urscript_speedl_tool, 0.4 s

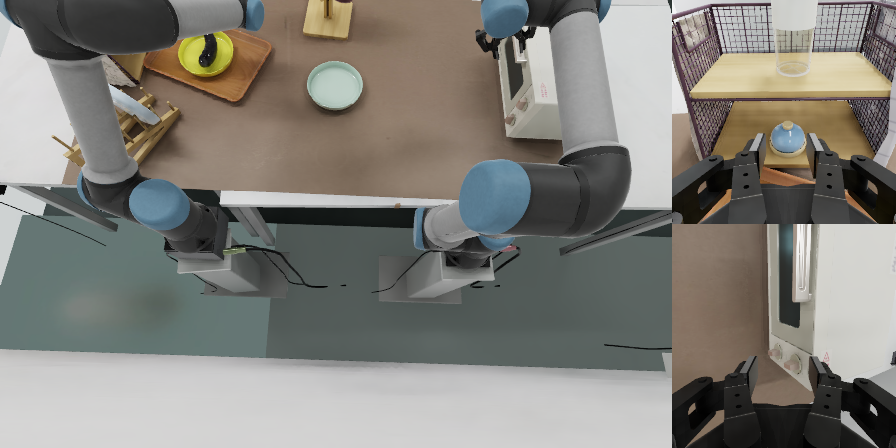R 449 724 687, 50 87 -3, 86 -50 -4, 45. L -549 856 925, -91 41 7, 8 1 100, 36. Camera 1004, 1 96 29, 100 -1 0

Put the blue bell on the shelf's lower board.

speedl(in_tool([0.000, 0.000, 0.000, 0.00, 0.00, 0.00]), a=5) # right
rq_move(120) # right
speedl(in_tool([0.004, 0.001, -0.015, 0.00, 0.00, 0.00]), a=5) # left
rq_move(146) # left
